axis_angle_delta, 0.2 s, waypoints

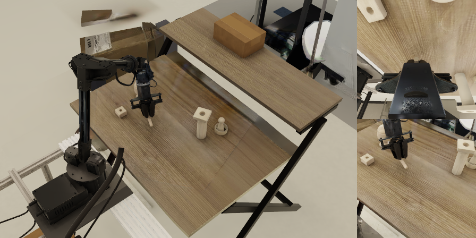R 262 71 55, -19 -40 -90, 95 -29 -8, 8. Camera -228 -669 993, 43 52 -74, 77 -64 0

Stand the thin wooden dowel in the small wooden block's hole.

position: -1.5 3.5 2.5; rotation: 0.95 -0.29 0.14 21.9; gripper: 0.0
